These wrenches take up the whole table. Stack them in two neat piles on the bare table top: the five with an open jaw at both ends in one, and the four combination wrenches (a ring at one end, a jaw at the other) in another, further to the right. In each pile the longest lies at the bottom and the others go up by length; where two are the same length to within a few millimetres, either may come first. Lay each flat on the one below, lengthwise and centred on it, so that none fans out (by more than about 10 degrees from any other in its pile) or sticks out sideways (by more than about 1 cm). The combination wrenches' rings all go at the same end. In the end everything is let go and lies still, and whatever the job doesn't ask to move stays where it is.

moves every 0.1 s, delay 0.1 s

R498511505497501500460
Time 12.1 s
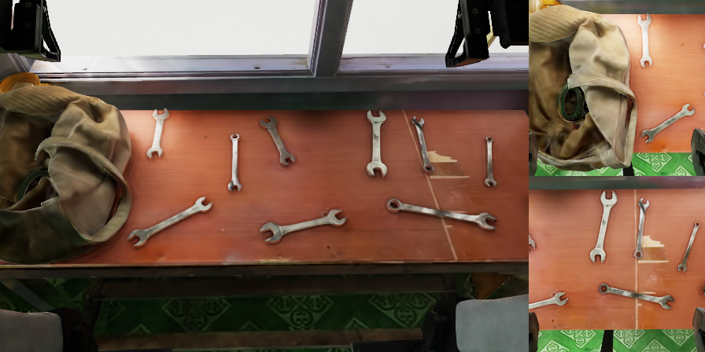C552 R569565345498589546600501503098 L434563342500587548600498505098

R497522509495503500460
R495534515493504500461
R495539517492505500479
R495537516493505500490
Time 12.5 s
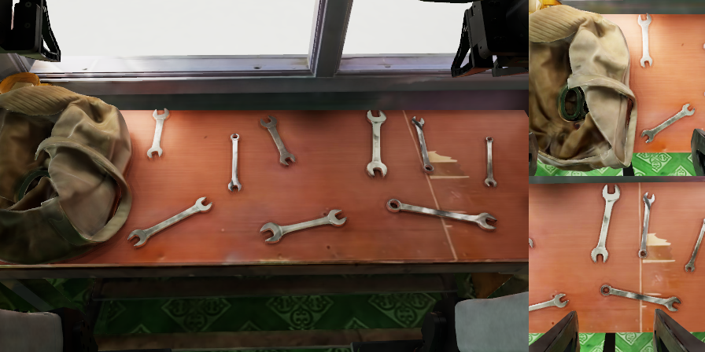C552 R567574349498591540600502502039 L434563342500587548600498505098

R495536516494505500500
R495537517494505499500
R494536516494505499500
R494538517493505500500
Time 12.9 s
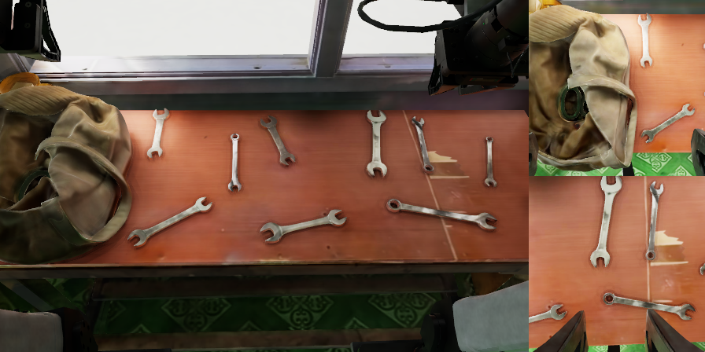C552 R565586355499594534600502499038 L434563342499587548600498505098

R494538517494506500500
R494537517494505500500
R493538516494505500500
R494538518494505500500
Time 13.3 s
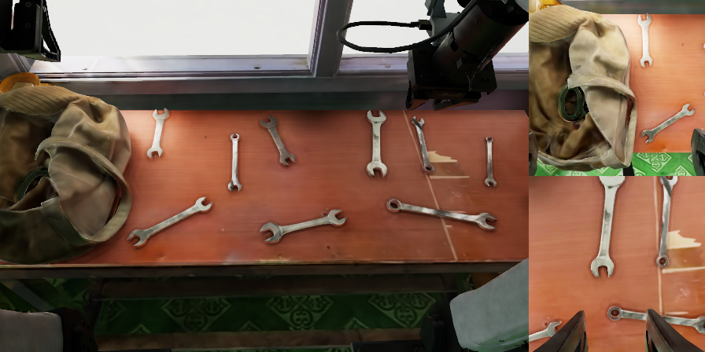C552 R563598361500596529600502495038 L434563342499587548600498505098

R494537517494505500500
R494538515493505499500
R493539514493505499500
R494537513494504500500
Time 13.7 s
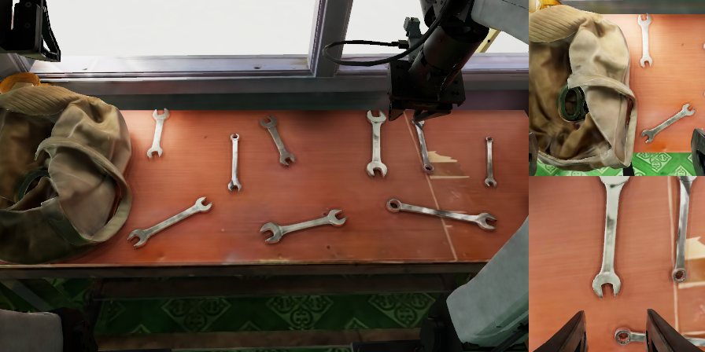C552 R561610367501598522600501491038 L434563342500587548600498505098

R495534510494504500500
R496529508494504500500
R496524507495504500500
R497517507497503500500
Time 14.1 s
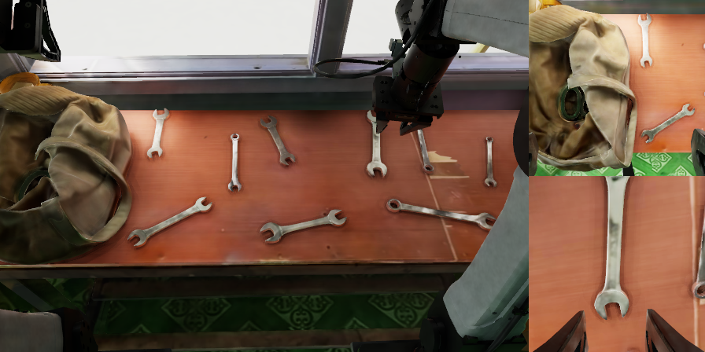C552 R560622369501599514599501486038 L434563342500587548600498505098

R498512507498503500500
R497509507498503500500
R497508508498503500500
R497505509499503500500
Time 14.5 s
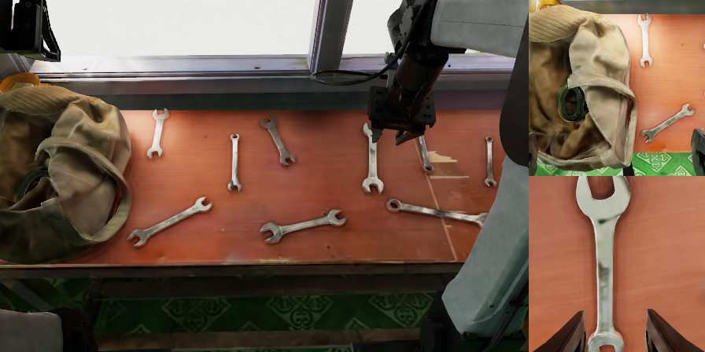C552 R560626369501600509599501484038 L434563342500587548600498505098

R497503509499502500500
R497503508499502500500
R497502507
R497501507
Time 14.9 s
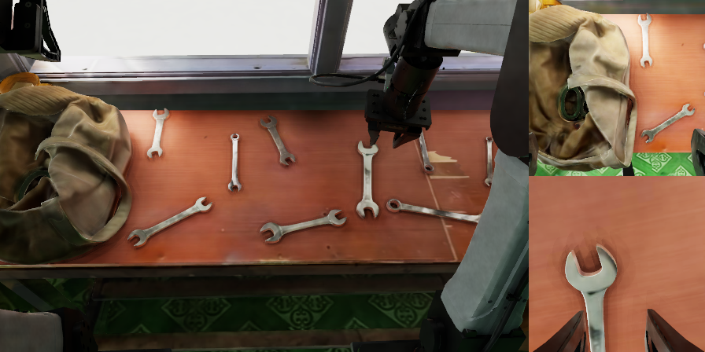C552 R560629369501600507598500482038 L434563342500587548600498505098

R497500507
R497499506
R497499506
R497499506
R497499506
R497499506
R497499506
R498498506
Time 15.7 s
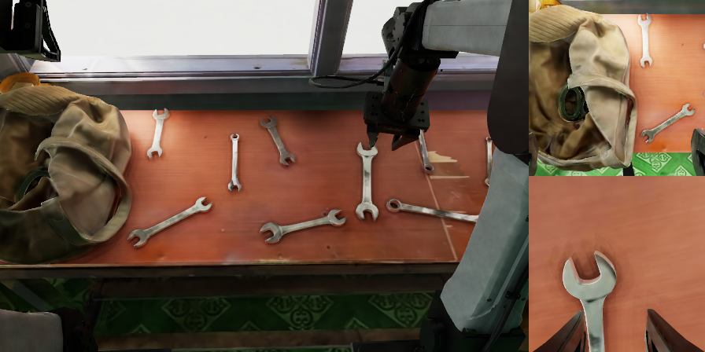C552 R559630370501600506598500482038 L434563342500587548600498505098

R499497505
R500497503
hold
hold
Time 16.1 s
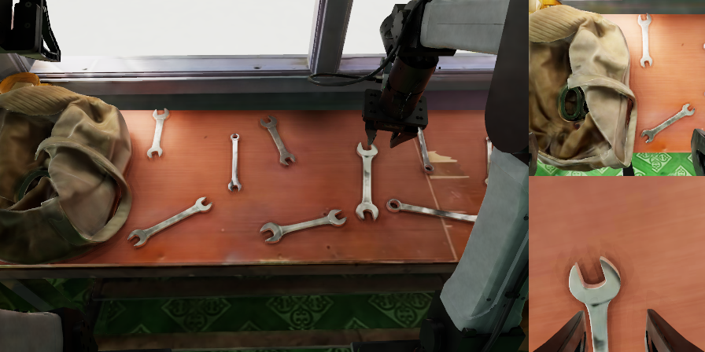C552 R559629371501600507598501481038 L434563342499587548600498505098

hold
R496500489500500500510
R491501478500500500510
R486502464500500500505
R484498456
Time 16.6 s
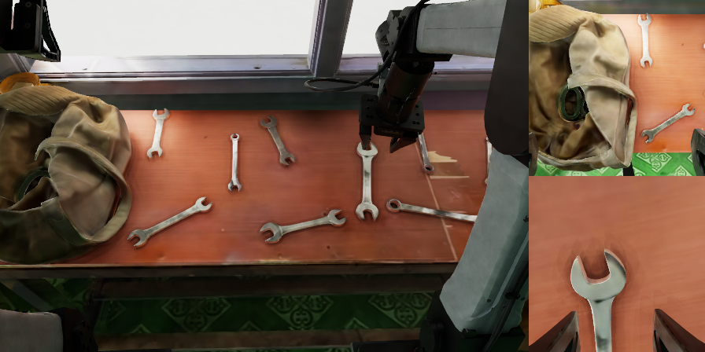C552 R556632365501600505598500482048 L434563342499587548600498505098

R486494461
R490501468502502500500
R494508474
R496512476
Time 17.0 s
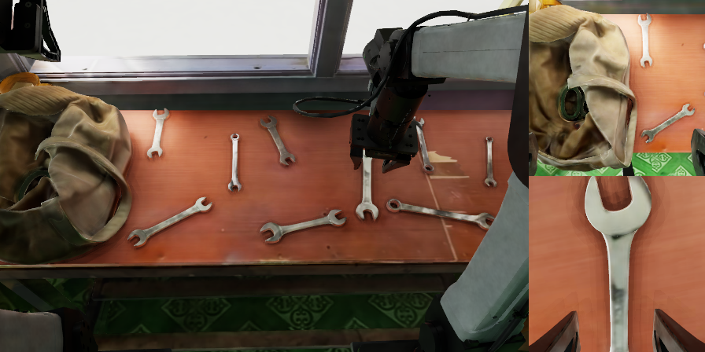C552 R551632356500600507598501482048 L434563342499587548600498505098

R497509479
R498507485
R500506488
R501506489
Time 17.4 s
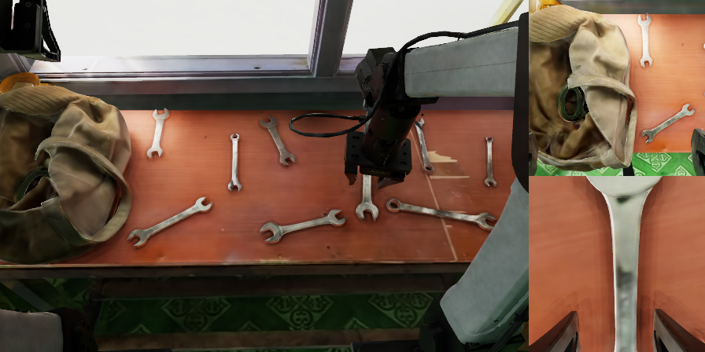C552 R550637352500600506598501481048 L434563342499587548600498505098

R501505489
R501505491
R502505492
R502508492
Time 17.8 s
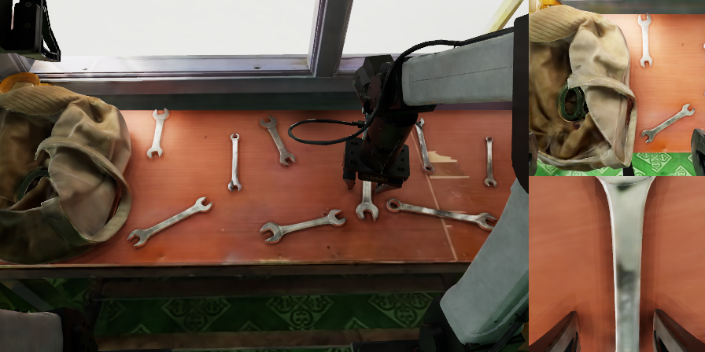C552 R550638351501600508598501481048 L434563342500587548600498505098

R502508492
R502508491
R502508490
R502508490
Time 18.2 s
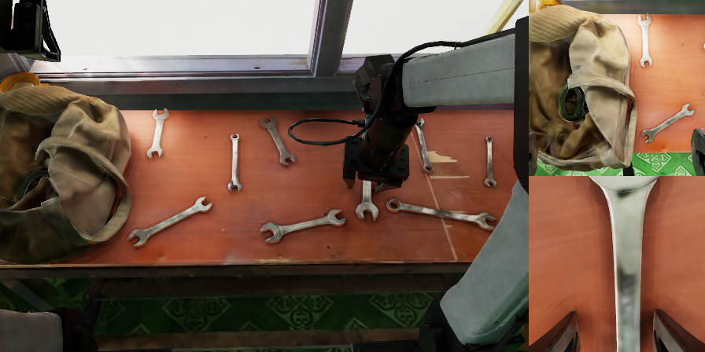C552 R550638352501600509598501481048 L434563342500587548600498505098

R502508490
R502508490
R502508490
R502508490
R502508490
R501508490499500500460
R502508490499500499460
R501508487497500500474
R500508486496500501487
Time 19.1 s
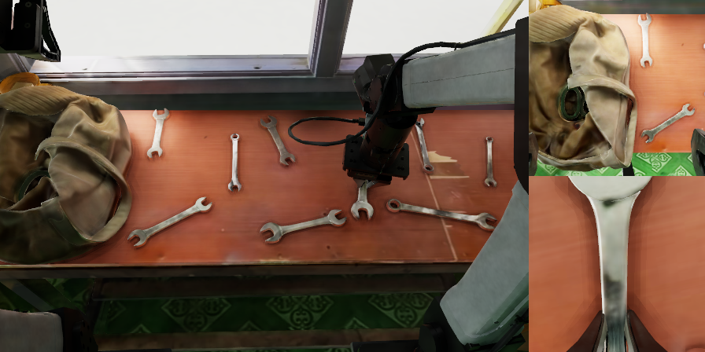C552 R550638353502599511598500481014 L434563342499587548600498505098

R500508486496499501487
R500508486496499500487
R500496489496499500490
R500484493496500500490
R492471496498499501490
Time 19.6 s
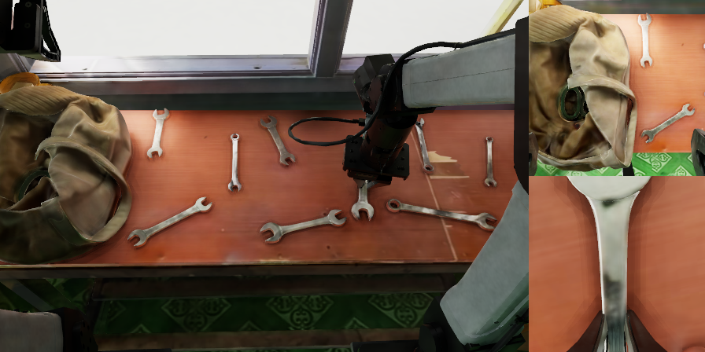C552 R550637351503600507598499481014 L434563342499587548600498505098

R484462502
R471461508505498502490
R464462509506499502490
R468469508506500502490
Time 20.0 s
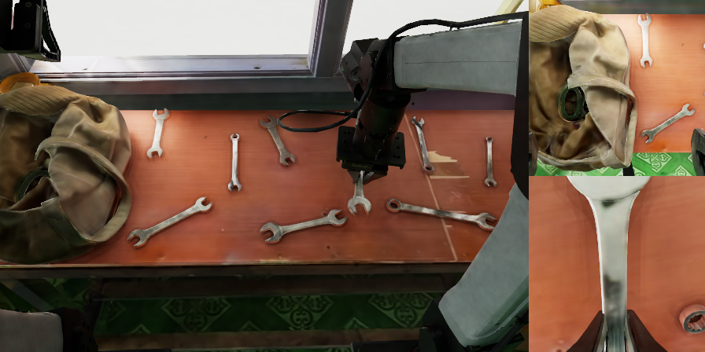C552 R543629351503600504599498485014 L434563342499587548600498505098

R468479508505501502490
R466487509503502501490
R463492509
R462497508501501500490
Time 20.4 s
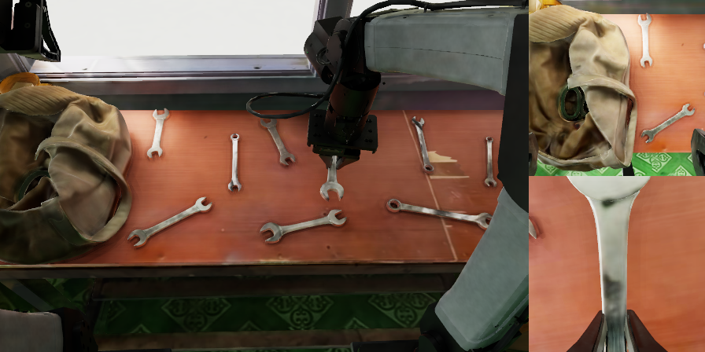C552 R528624354501600507599500487014 L434563342499587548600498505098

R462498508
R463497509
R463497509501502500490
R463497509
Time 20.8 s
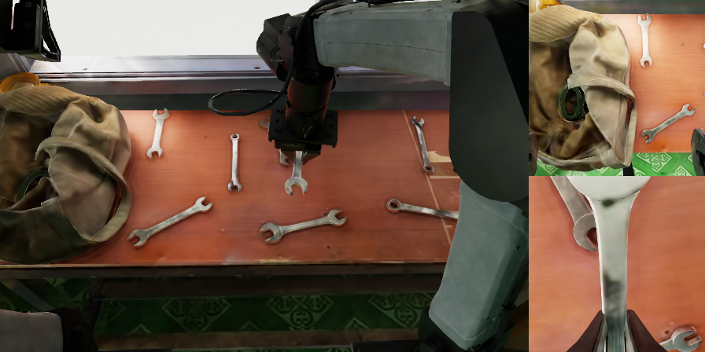C552 R516624356500600507599500488014 L434563342499587548600498505098

R464497509501501499490
R463496510
R463496510
R464497510502501500490
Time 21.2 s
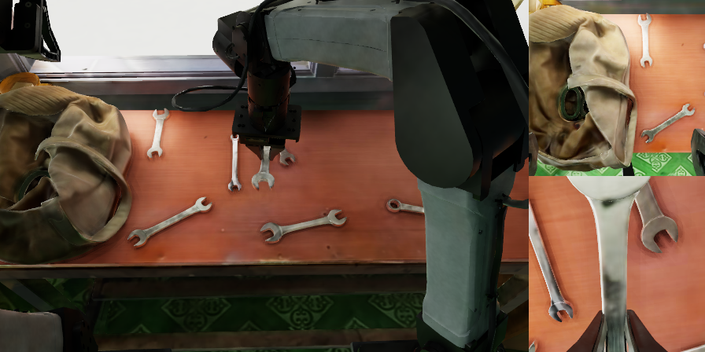C552 R502624358501600506599500489014 L434563342499587548600498505098

R464498510
R463499510
R463499510501501499490
R464506510501500499490
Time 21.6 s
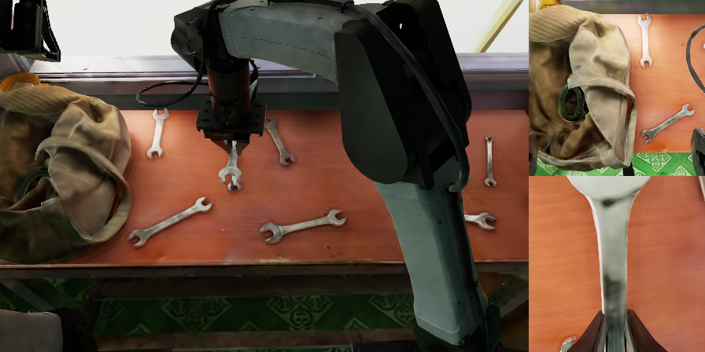C552 R488625361501600506599500490014 L434563342499587548600498505098

R467513509
R472516509
R478516506501500499490
R483513506
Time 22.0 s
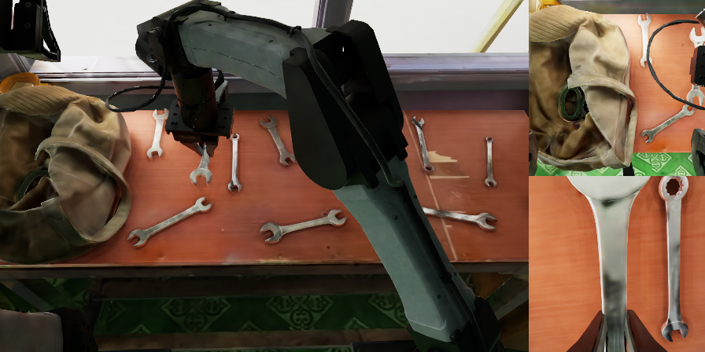C552 R476632363500600506600500491014 L434563342499587548600498505098

R487510505
R491505504
R495506503501499499490
R498506503
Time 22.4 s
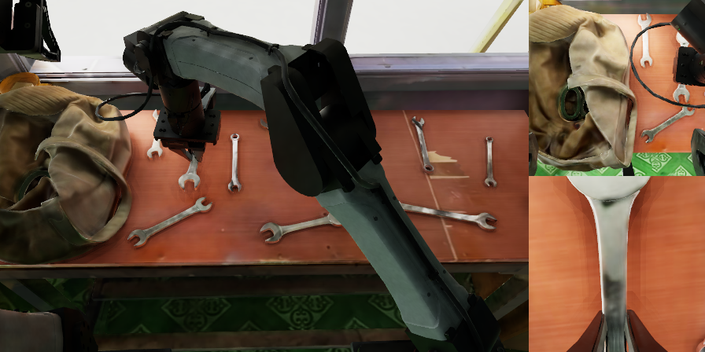C552 R472635364500600506600500491014 L434563342499587548600498505098

R499506503
R498507503
R498504503
R499504503
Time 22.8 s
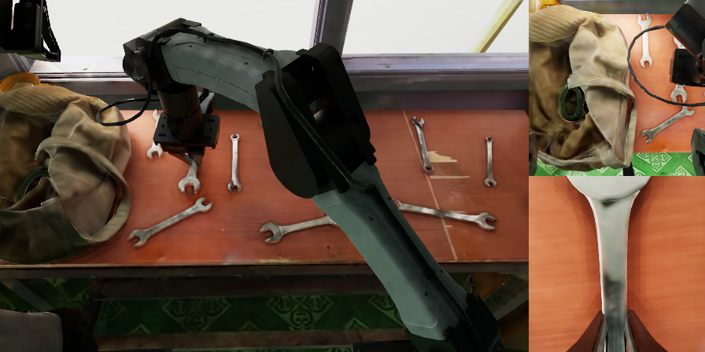C552 R472637364501600506600499492014 L434563342499587548600498505098

R499505503502498500490
R500507502
R503507499
R505507498499499497490
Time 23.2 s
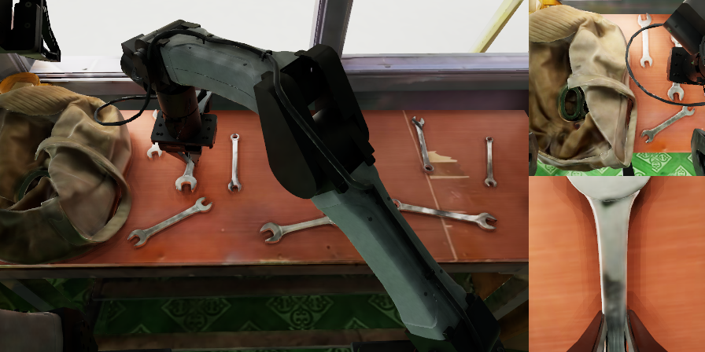C552 R471637365499600508600502492014 L434563342499587548600498505098

R506507498499499497490
R505506498500499497490
R505505498500499497490
R505505498500499497490
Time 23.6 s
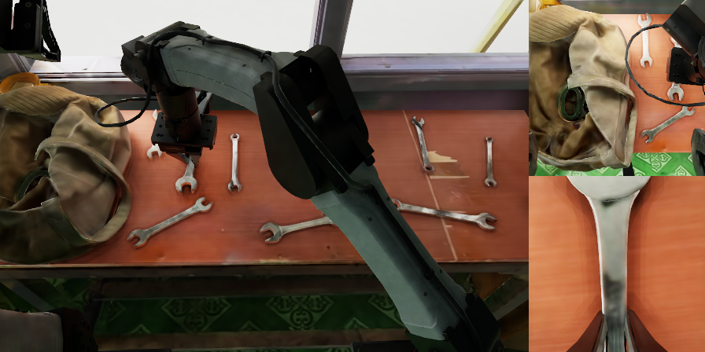C552 R471638365500600508600501492014 L434563342499587548600498505098

R505505498
R505505498
R506505498
R506505498
R506505498
R505505499
R505505498
R505504498
R505504498
R504504498
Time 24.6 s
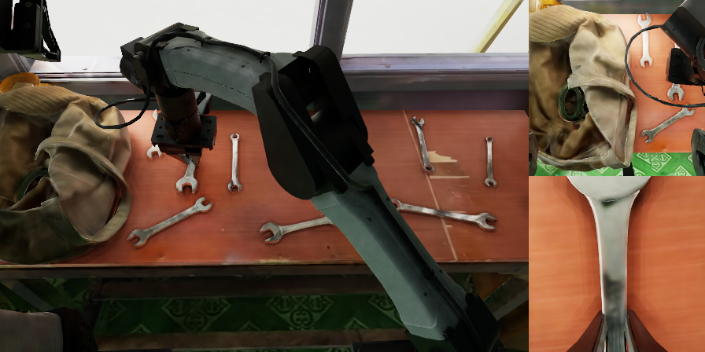C552 R471638365500600509600500492014 L434563342499587548600498505098

R504504498
R504504498
R504504498
R504504498
R504504498
R504504498
R504504498
R503504497
R503503497
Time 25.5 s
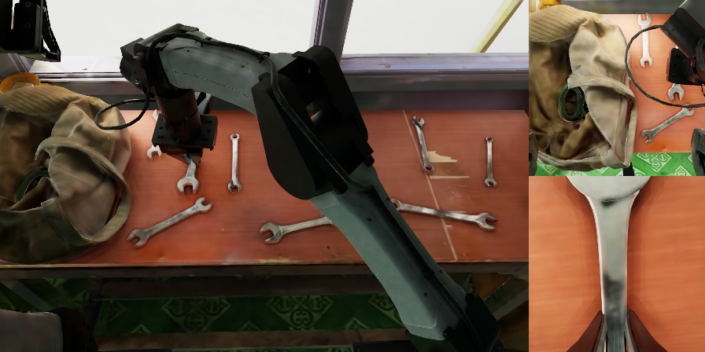C552 R471638365501600510600499492014 L434563342499587548600498505098

R502503497
R502498497497499500514
R503494497
R501494498498499501533
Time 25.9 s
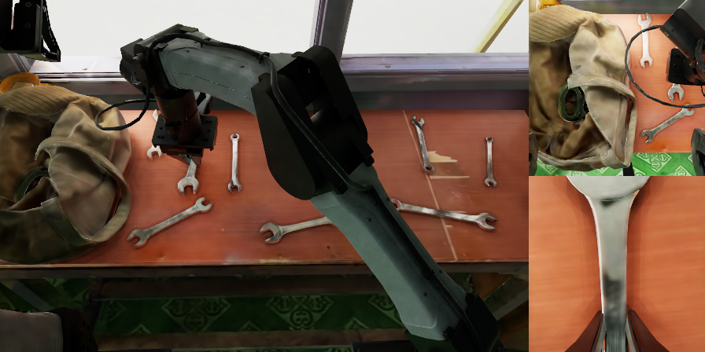C552 R472638365503600509600498492026 L434563342499587548600498505098

R498494500499499502522
R498494501499499502510
R498494501
R498494501
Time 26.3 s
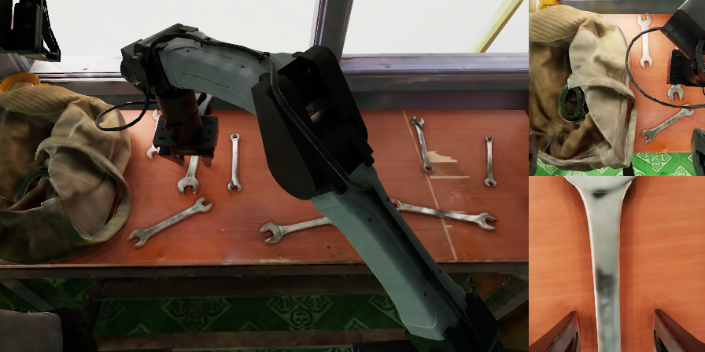C552 R472638364503600508600498492047 L434563342499587548600498505098

R497494502
R495482504 L506511499496507500460
R492470507 L513522497493514500460
R497468509501500504500 L520534496491518501460
R505475508501500504500 L526538496491520501479
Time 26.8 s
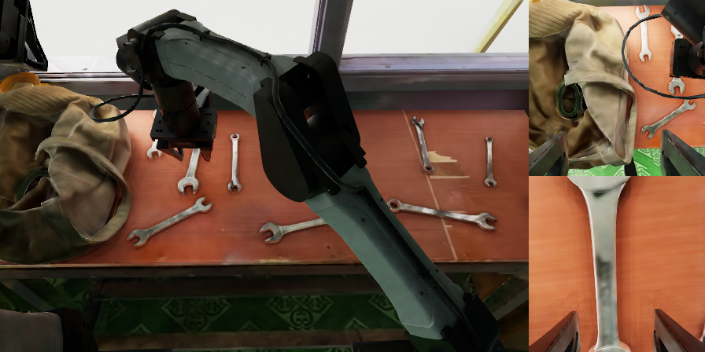C552 R471632365503600508600497493047 L436569341503591542600498498049

R514479503 L527536496493520501490
R525479503 L526533495495519501500
R535476504500500504500 L527531494496518502500
R539471507502500506500 L529530493496518502500
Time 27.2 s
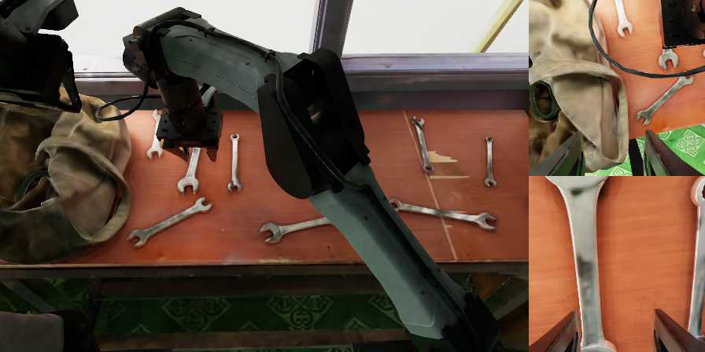C552 R480633364506600504600494492047 L445584340510595531597498477039

R541471508502500506500 L527530493496517502500
R542475508502499505500 L525530493496516503500
R542480508501498505500 L523530493496516503500
R531482506501498504500 L517521494497512503500
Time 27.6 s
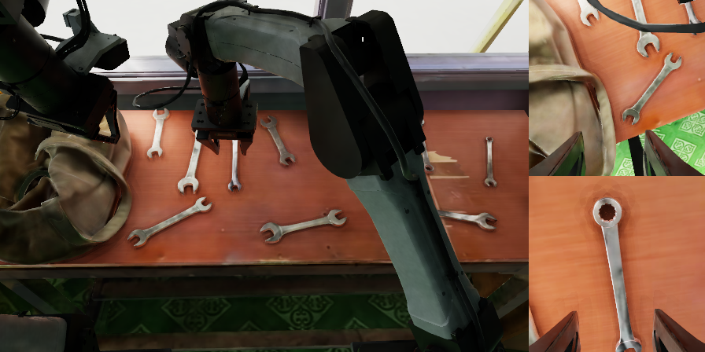C552 R493631366505600503599495491047 L453594338513596524593497463039

R530481506502498504500 L516523495497512504500
R532481507502498505500 L518527496496513504500
R538480507502498505500 L521533494494515505500
R531479509503498505500 L515527495495512504500
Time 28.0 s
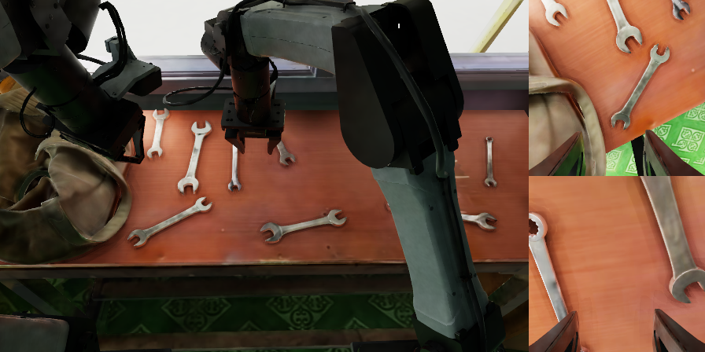C552 R505631367505600501599495491047 L459602337514597519588497452039

R531480508503498505500 L513527496496512505500
R533482507503498504500 L514529496496513505500
R537483507502498504500 L517535495494515506500
R531483508503498504500 L512528495495512505500
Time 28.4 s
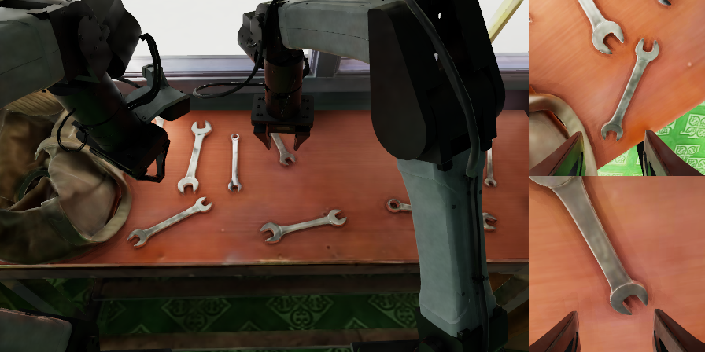C552 R517630369505600500599495490047 L465612336512598513581497442039

R531483508503498504500 L509524495496512505500
R533483507503497504500 L507521497496513505500
R538483507503497504500 L509525496495515506500
R531483508504498504500 L506520496496513506500
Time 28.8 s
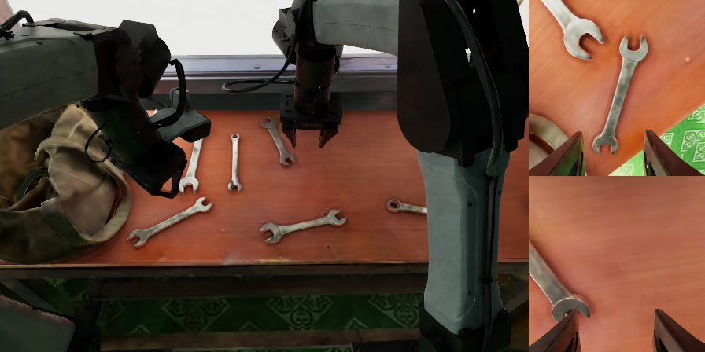C552 R530630371504600499599496490047 L468620335509599506573497432039

R531483508504498504500 L504516496496514506500
R533483508503498504500 L502513498497515506500
R538484507503497504500 L502514499496516506500
R532484507503498503500 L502510500498513505500
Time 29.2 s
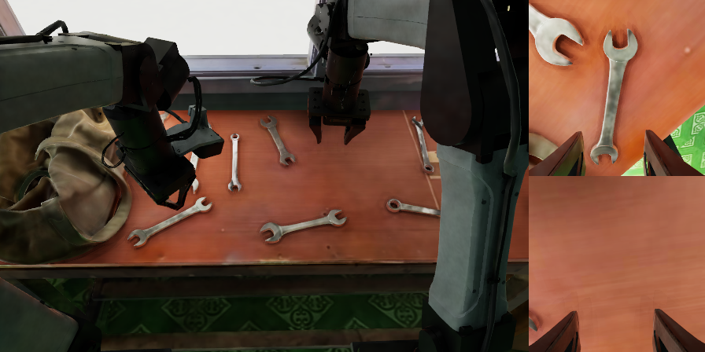C552 R540630373503600498599496489047 L469624334505600501566497425039

R531484505503497503500 L501508501499511504500
R533483506504497503500 L501506502500510504500
R538483507503497503500 L501507502499510504500
R532484506503498503500 L501506501499508503500
